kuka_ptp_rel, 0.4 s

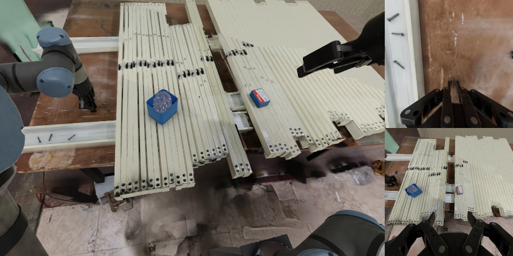R joints -72 -54 -111 -78 81 15, 375 -367 418, 46 -1 -89, 1 -100 2, 87. L joints -86 -125 -91 -53 90 -82, 669 224 15, 0 0 -100, 100 -7 0, 19. Camera 131 -21 657, 50 -19 -84, -20 -97 10

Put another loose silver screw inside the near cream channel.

L: PTP_REL {A1 -0.03, A2 0.22, A3 0.04, A4 -0.26, A5 0.00, A6 0.38}
L: GRIP(0.3)
